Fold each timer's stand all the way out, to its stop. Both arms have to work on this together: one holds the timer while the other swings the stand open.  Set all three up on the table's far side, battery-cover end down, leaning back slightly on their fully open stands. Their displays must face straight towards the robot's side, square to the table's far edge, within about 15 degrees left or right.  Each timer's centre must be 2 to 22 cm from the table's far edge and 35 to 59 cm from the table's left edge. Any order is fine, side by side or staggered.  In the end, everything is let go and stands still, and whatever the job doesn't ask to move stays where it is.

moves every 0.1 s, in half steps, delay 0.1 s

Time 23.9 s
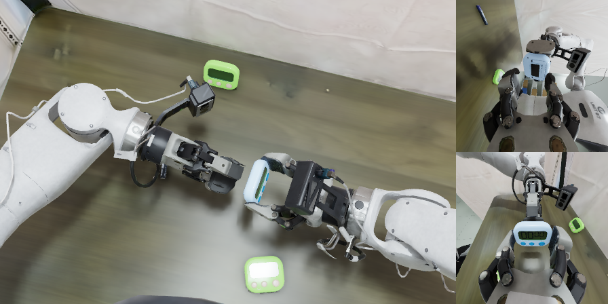C574 R508717299408521534535501594072e600642241 L505719302593513465512401495048e407684260

L509500496500500502500
L520500489
L520500487
L514500491
L508506492
L507510494e500494508
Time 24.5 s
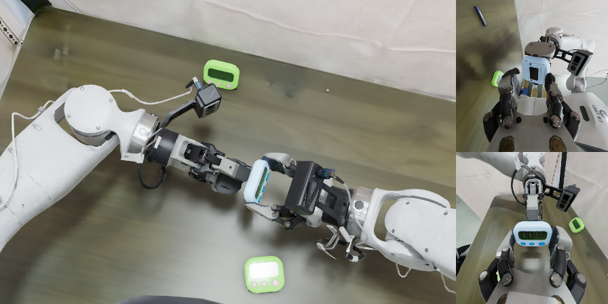C574 R508717299408521534535501594072e600642241 L508719301593514466513401494048e407684260

L507514494e500492508
R498496500 L503516493
R496494501 L499512496
R496494501 L497508497
R496494501 L495510497
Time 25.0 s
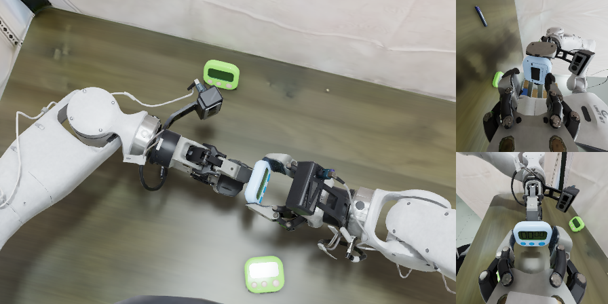C574 R508717299408522534535501594072e600642241 L508720301593513466512401494048e408683261

R498496500 L492510500
R498496502 L490512502
R498496502 L490512502
R498496502 L490512500e492490508
R498496502 L490510500e492488508
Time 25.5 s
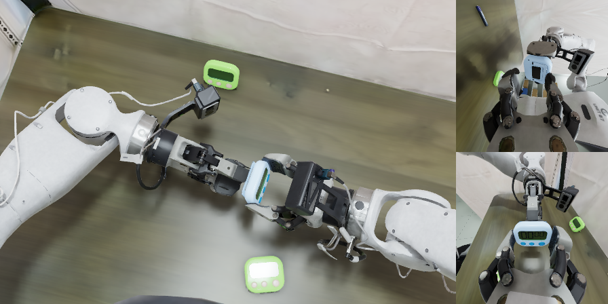C574 R508717299408521534535501594072e600642241 L507720301593513466511401494048e407683261

L490502500
L494492499
L501490496
R504504499 L509492494
R503506497 L511498494
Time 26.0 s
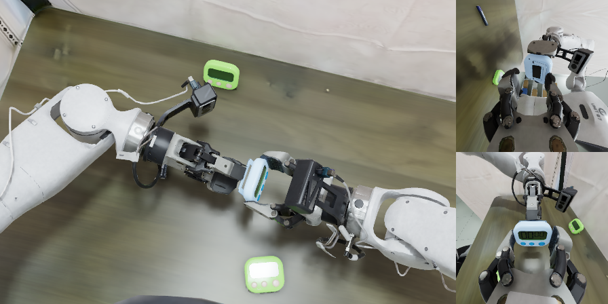C574 R507716300408520534534500594072e600641241 L506719301593514466513401495048e405681262

R503508497 L509502494
R503506497 L507508494
R504506499 L505512495
R502504500 L498516498e502494508
L492518502e500492508
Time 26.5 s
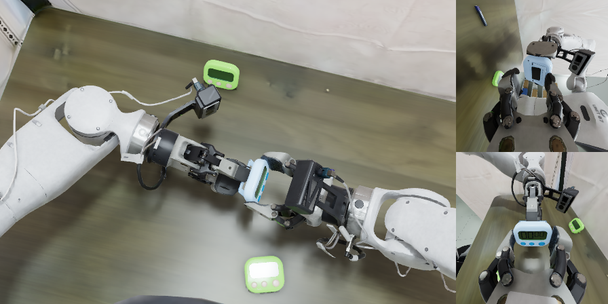C574 R508716300408521534534501594072e600641241 L508719301593513466512401495048e406681263

L486522503
L482524504
L486528503
L490530502
L498530498
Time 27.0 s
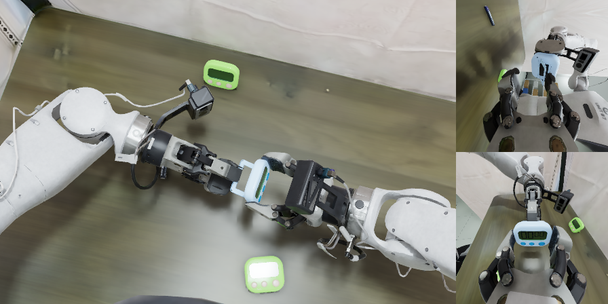C574 R508717300408521534535500594072e600642241 L504725302593514466513401494048e408681264

L502530498
L507526494
L508524492
L507516492
L505512493e506496507
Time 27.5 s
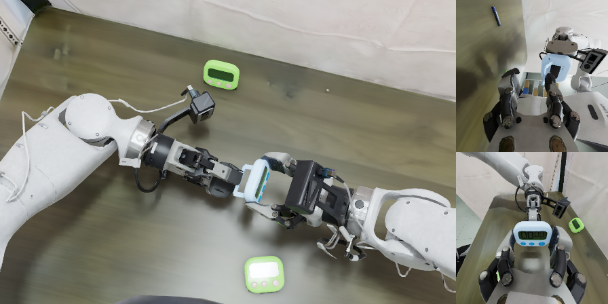C574 R508717300408521534535501594072e600642241 L505730302593514466513401494048e411682264

L495502497e493490508
L484494501
L479492507
L485492505
L489492505
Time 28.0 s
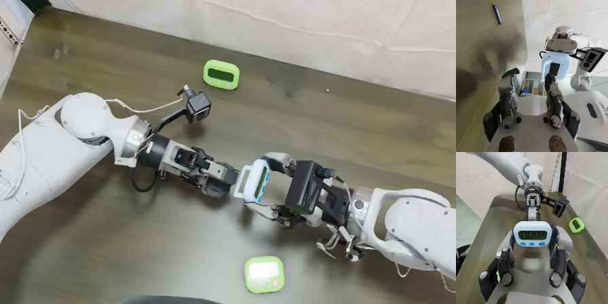C574 R508717300408521534534501594072e600642241 L503729302593514466513401495048e409680265

L487492505
L487492505
L489492505
L495494503e493488508
L498496502e495490507
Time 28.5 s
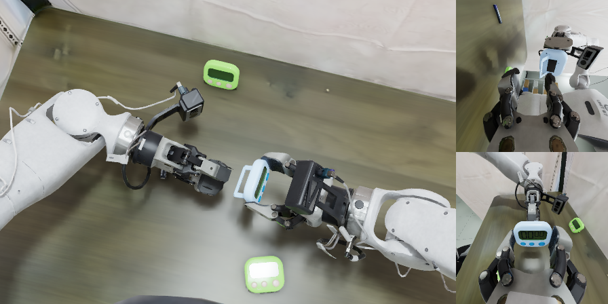C574 R508717300408521534534501594072e600642241 L500727303593513466512401495048e407679265

hold
hold
hold
R505508513500512500490 L489496505500496502500
R510516526500522498490 L479490509500492502500
R517530541498536498490 L464480512500486500500
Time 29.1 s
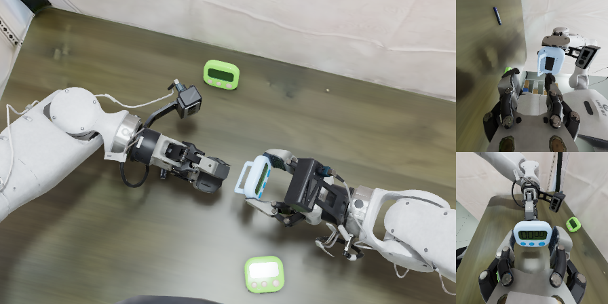C574 R509718303411521541542500591072e600643241 L498727304594515468514401495048e404677265

R521534557498546500490 L458474515500484498500
R525540566496552501490 L456474516498484498500
R526542574496556501490 L462476514498484498500
R525542578496556501490e481568498 L472482510500488498500
R523544579496556501490e471576500 L481488506500492500500
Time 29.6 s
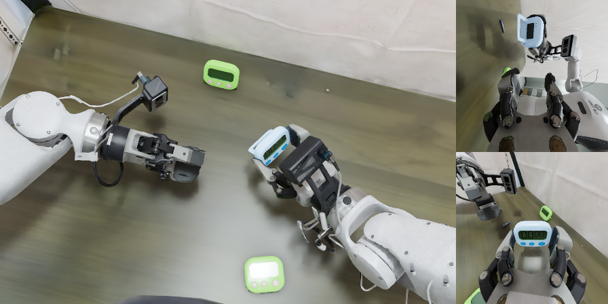C574 R517727322440523577579500561071e596654241 L489721308597514481514401497048e393674261

R528544580497558503490 L492492502
R523544579497556503490 L496496501
R523542575496556501490
R520542571498556500490
R516546564498558500490e397582506
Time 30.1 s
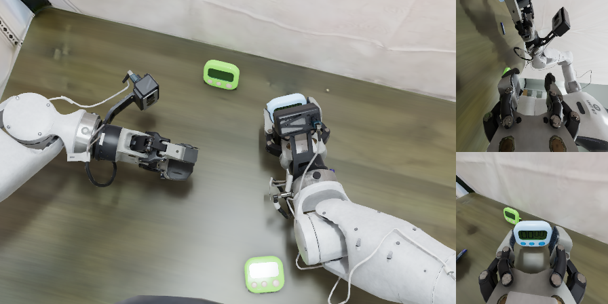C574 R526737343487524596599500513071e581671243 L488720309597514482514401497048e391673260

R516552556498558500490e375580501
R513554540497550503490
R511548530498542502490
R509546521498522500490
R503548514498506500490
